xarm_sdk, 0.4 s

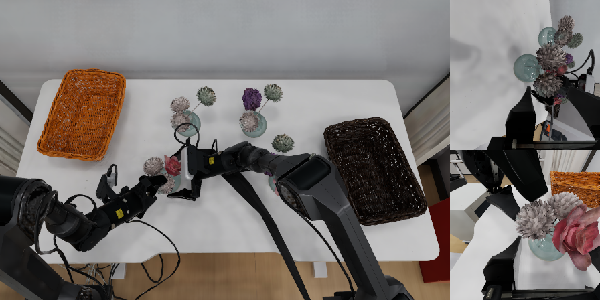R 319 149 55, -10 88 -47, 99 11 -1, 100. L 268 178 107, 64 -52 -57, 38 -44 82, 71. Camera 3 5 907, 43 0 -90, 2 -100 1
right.set_servo_cartesian([319.5, 149.3, 54.8, -179.1, -62.2, 95.8])
right.set_gripper_position(850)
left.set_servo_cartesian([268.2, 177.9, 107.3, 125.0, -4.7, 47.6])
left.set_gripper_position(601)

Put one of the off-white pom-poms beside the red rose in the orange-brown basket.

right.set_servo_cartesian([320.2, 159.3, 38.9, -180.3, -62.1, 96.5])
left.set_servo_cartesian([281.6, 169.8, 97.4, 124.9, -4.7, 48.2])
left.set_gripper_position(595)
